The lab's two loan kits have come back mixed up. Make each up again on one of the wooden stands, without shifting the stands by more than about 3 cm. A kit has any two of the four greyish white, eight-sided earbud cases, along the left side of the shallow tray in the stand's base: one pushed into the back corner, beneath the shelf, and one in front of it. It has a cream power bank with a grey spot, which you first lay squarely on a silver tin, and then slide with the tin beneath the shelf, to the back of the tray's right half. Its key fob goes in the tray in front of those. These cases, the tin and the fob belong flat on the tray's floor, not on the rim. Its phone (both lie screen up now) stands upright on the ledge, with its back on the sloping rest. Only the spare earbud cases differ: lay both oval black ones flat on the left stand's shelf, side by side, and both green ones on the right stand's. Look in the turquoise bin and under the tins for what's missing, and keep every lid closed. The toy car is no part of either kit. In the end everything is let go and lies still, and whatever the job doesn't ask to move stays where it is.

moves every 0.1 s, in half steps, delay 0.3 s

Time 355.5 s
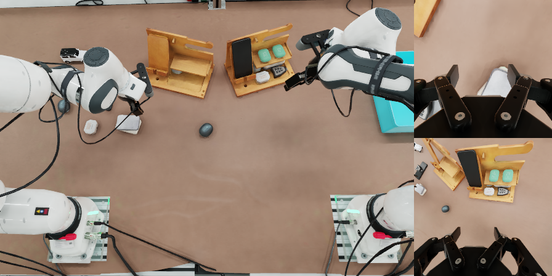C572 R568710359469595508587525542088e627592256 L422744359505600506530505405078e383597281

L461526448493530505500
L476518466497518503500
L483510479499512503500
L486504486498510501500
L489502489498508501500
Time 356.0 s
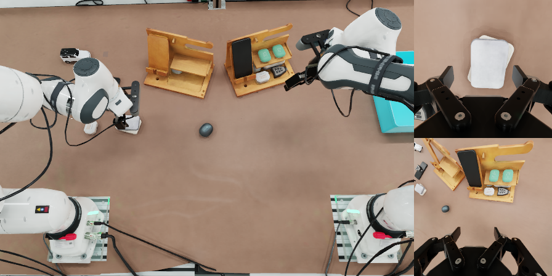C572 R568710359469595508587525542088e627592256 L412748348500600500501500400084e382595277

L489502489498506501500
L489502489498506501500
L490502491
L493500492
L498498494
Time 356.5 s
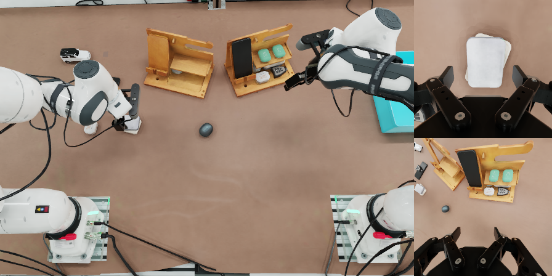C572 R568710359469595508587525542088e627592256 L412749347500600500498500400084e381595277

L502498495
L503496497
L502496499
L500496500
L500496500
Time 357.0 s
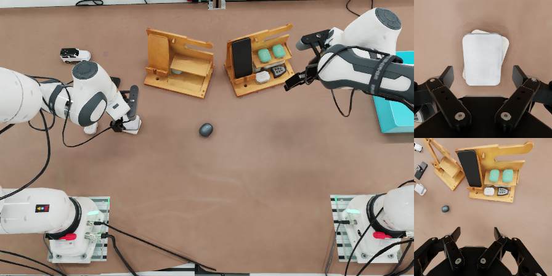C572 R568710359469595508587525542088e627592256 L410750346500600499496499400084e381595277

L500496500
L500496500
hold
hold
hold
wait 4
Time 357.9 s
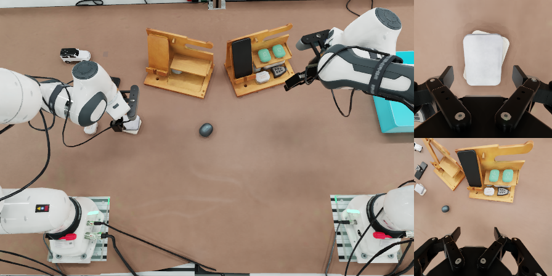C572 R568710359469595508587525542088e627592256 L410749346500600500496500400084e381595276

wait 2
L502514499
L502526499
L502540499
L503552503
L504560505
L505562507
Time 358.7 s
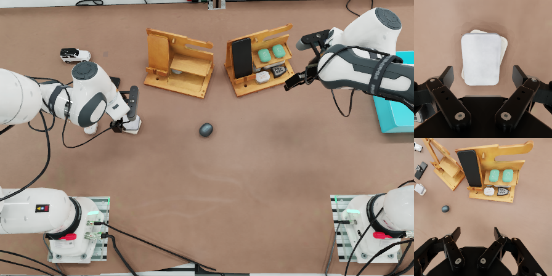C572 R568710359469595508587525542088e627592256 L410750345500600499497499400084e381595277

L505552509
L508538510
L507526512
L508518516
L508516516
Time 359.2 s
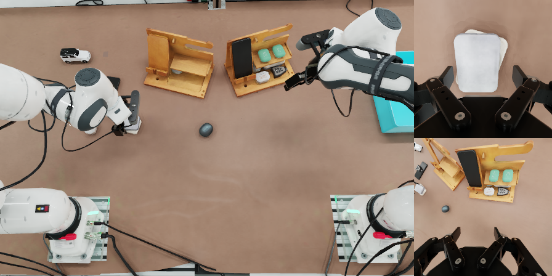C572 R568710359469595508587525542088e627592256 L409756344499600499497499400084e381597282

L508516516
L507516512
L505516509
L504512505500502500460
L501506502500500500460
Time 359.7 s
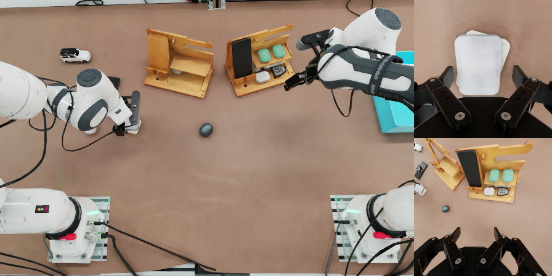C572 R568710359469595508587525542088e627592256 L410757345499600500497500400084e381598284

L500500500500500500460
L500494500502500499460
L497494499502500499460
L497494499500500500460
L497494497500500500460
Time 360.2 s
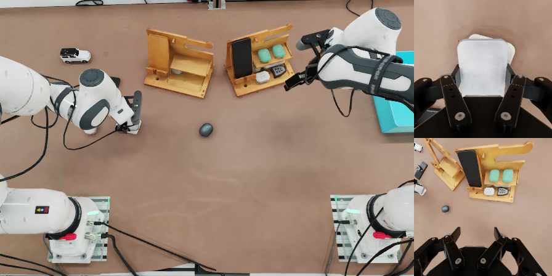C572 R568710359469595508587525542088e627592256 L411759346500600499497499400063e381599288

L497494497
L497494497
L497494497
L497494497
L497494497
L497494497
L499496496
L498496494
L498498494
L498500494
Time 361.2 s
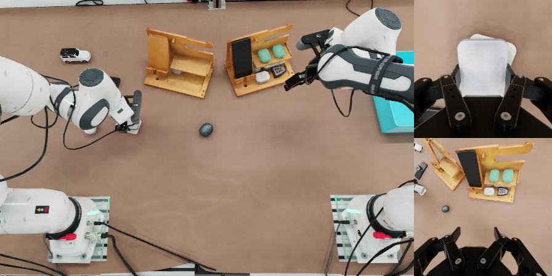C572 R568710359469595508587525542088e627592256 L411759347500600500497500400063e380599288

hold
hold
hold
hold
hold
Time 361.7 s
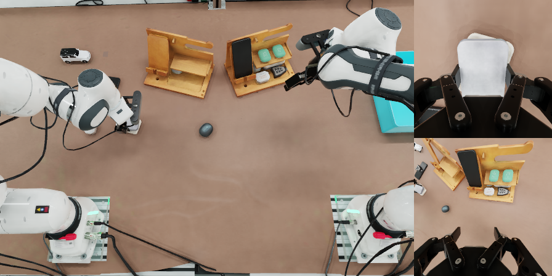C572 R568710359469595508587525542088e627592256 L410759346500600500497500400063e380599286

L501476502
L501454504
L525424516504504500490
L547402529507508502490
L590412551511512502490
L624428568513516501490
L653456581515516499490
